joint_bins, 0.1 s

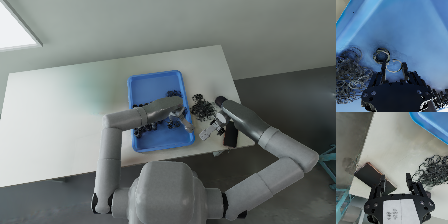R joints 118 54 -132 -106 12 3 68, 378 -259 126, 0 0 -100, 76 64 0, 44. L joints -90 2 116 -68 -22 26 -65, 436 -17 37, 0 1 -100, -83 56 0, 34. Camera 24 -5 1199, 39 2 -92, 3 -100 -1

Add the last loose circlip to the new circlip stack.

128 128 128 128 128 128 128 156 129 126 127 131 126 132 128 101
